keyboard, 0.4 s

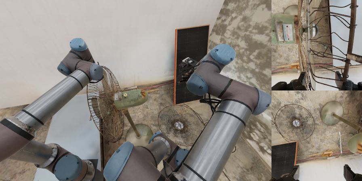R 293 491 515, -3 88 47, -100 -2 -3, 88. L -314 549 674, -5 93 36, -99 -2 -10, 62. Camera 1294, -2 73 68, 100 3 0

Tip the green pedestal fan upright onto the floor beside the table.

L> d19 r2 j1 x41
